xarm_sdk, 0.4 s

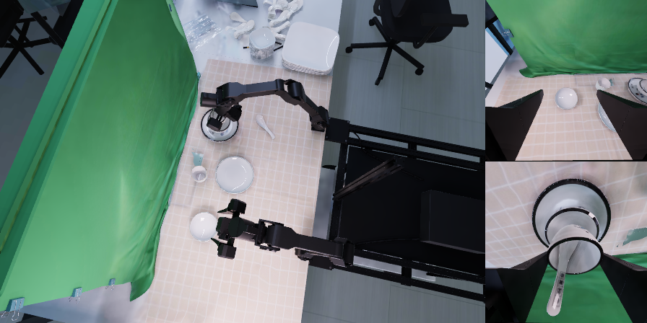R 481 -208 115, 29 -6 -95, 20 98 -1, 72. L 357 290 315, 78 -3 -63, -4 -100 0, 86. Camera 258 353 1322, 5 -29 -96, -98 -19 0
right.set_servo_cartesian([480.6, -208.3, 114.9, -179.6, 17.3, 168.8])
right.set_gripper_position(711)
left.set_servo_cartesian([356.9, 290.3, 315.1, 179.6, -51.0, -1.9])
left.set_gripper_position(848)

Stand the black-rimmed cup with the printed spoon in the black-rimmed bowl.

right.set_servo_cartesian([480.8, -208.3, 94.3, -179.2, 17.4, 168.8])
right.set_gripper_position(312)
left.set_servo_cartesian([356.9, 290.4, 315.3, 179.6, -51.1, -2.0])
left.set_gripper_position(850)
